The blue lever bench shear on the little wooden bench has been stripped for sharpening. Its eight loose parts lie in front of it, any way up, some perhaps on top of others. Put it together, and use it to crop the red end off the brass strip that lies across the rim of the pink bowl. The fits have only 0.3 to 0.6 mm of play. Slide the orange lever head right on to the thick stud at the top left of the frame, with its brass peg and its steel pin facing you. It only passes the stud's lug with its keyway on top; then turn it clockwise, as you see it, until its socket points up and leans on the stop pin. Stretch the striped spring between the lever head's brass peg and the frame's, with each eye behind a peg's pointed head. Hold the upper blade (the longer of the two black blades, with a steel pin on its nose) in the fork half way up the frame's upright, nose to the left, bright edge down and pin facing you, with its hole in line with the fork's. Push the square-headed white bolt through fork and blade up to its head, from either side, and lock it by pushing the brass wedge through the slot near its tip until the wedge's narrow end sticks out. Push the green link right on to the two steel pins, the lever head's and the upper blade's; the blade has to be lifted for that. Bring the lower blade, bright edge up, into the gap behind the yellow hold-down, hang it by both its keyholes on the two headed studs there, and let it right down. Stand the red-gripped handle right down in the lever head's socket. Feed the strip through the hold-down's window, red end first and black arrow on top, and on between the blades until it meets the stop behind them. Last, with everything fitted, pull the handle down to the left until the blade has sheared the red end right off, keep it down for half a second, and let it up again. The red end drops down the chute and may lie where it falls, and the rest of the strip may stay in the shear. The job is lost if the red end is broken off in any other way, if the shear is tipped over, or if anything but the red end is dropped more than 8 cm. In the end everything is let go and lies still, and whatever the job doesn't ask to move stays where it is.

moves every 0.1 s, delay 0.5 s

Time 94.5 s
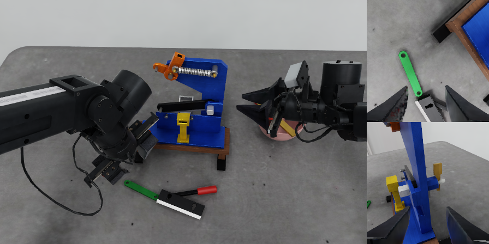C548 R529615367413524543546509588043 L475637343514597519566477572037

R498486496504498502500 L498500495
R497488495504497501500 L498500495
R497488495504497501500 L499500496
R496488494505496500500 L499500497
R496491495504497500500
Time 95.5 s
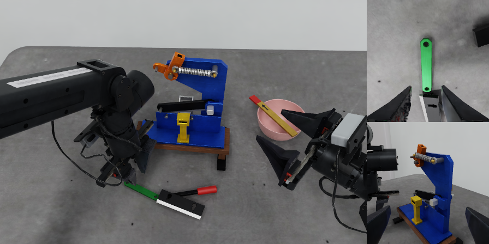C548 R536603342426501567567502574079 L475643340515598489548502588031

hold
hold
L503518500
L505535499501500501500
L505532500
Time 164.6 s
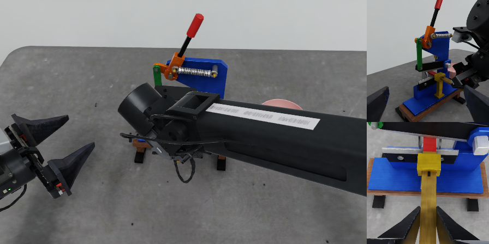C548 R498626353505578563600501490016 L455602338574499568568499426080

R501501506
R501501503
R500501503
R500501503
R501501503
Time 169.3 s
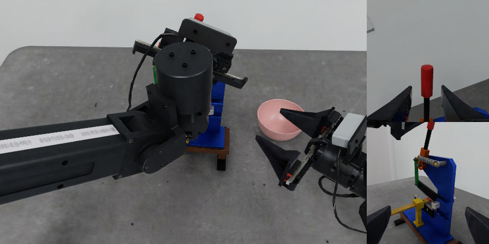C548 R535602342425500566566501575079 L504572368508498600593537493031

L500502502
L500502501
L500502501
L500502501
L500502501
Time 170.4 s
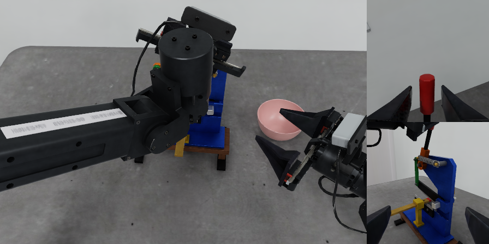C548 R535602342424500566566501576079 L504572373509499600592538492031

L500501500500500500487
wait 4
L489496502499500488490
L478493504497500477490
L470494505496501469490
L467497505496500467490
L471500504496500471490
L475502504497500475490
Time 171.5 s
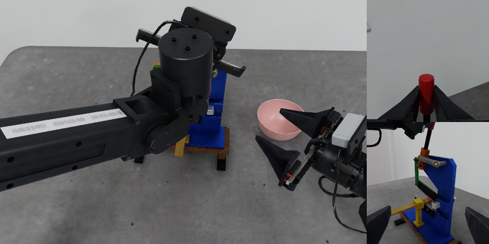C548 R535602342424500566566501576079 L503572373509499600593535492014

L479503503497500479490
L481504503497499480490
L482505503497499481490
L482506503497500481490
L483507503498500481490
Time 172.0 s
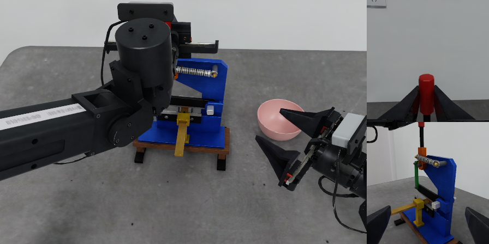C548 R535602342424500566566501576079 L491570374510500600599493490015

L484508502498500482490
L485508502497500482490
L486509502497501482490
L491506501498501489490
L497503500499500495490
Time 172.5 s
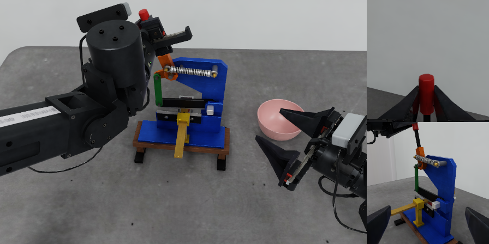C548 R535602342424500566566501576079 L483572375509500600593463492015

hold
hold
hold
hold
hold
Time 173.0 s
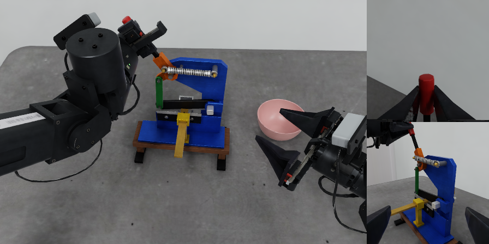C548 R535602342424500566566501576079 L476576376509501600581442493015

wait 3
L513493498502500515490
L525486496503500529490
L533486496504500537490
L535489496504501539490
L537494496504501539490
L537498496504500539490
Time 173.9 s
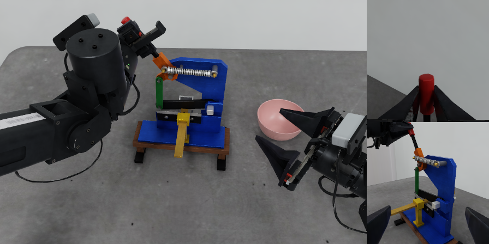C548 R535602342424500566566501576079 L477575376508501600584445494015

L537503496505500539490
L536507496505500540490
L522505497503500525490
L508502499501500511490
hold
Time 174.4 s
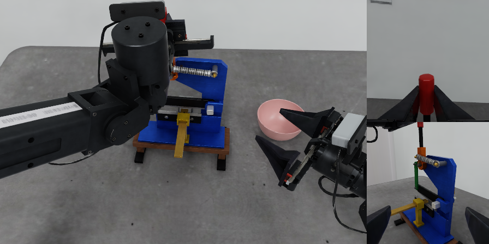C548 R535602342424500566566501576079 L494570374508500600600503492014

hold
hold
hold
hold
hold
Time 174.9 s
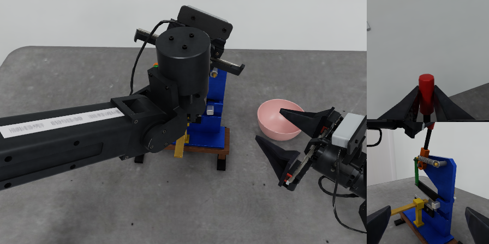C548 R535602342424500566566501576079 L504572373509499600593536492015

hold
L499500500500500500520
L500500500500500500520
L500500500500500500515
hold
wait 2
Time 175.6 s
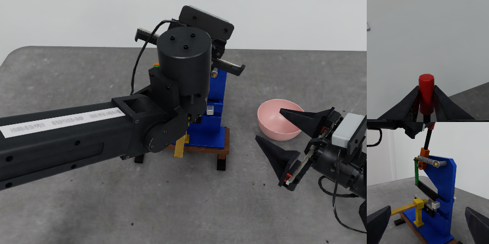C548 R535602342424500566566501576079 L504572373509499600593537492018

hold
L499499489
L497500478
L497498471
L495495471
L479511472498510494512
L463527473496520489512
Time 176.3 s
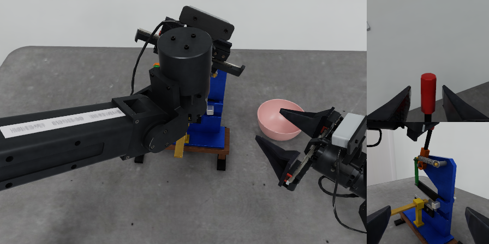C548 R535602342424500566566501576079 L504573372509500600592537492033

L457531475495526485519
L461531473495529484513
L463530471494530484519
L463530470494530484513
L463530469495530485519
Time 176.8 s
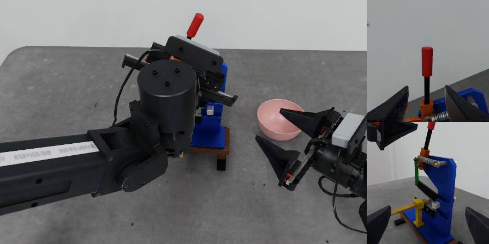C548 R535602342424500566566501576079 L498578359517502598592536483041

L464530467495531485513
L481514477498521490507
L498498487501511495500
L502494495502504498500
L500498498
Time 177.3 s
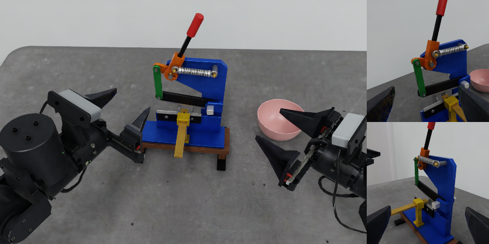C548 R535602342424500566566501576079 L473598346560505580579508440074

L500498499
hold
hold
hold
hold
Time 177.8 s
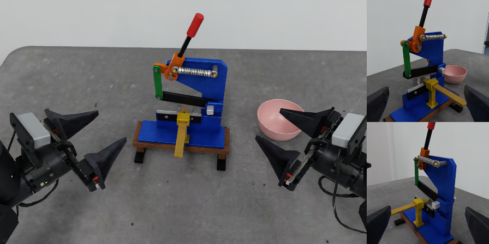C548 R535602342424500566566501576079 L468602341574500567567500426080

hold
hold
hold
hold
hold
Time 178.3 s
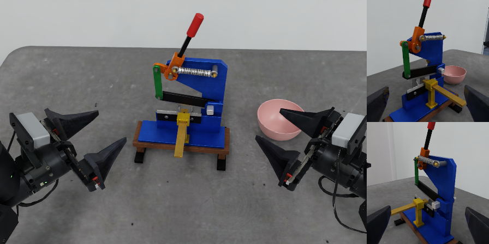C548 R535602342424500566566501576079 L468602341574500567567500426080

hold
hold
hold
hold
hold
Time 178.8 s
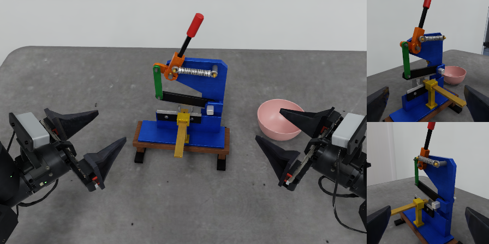C548 R535602342424500566566501576079 L468602341574500567567500426080

done
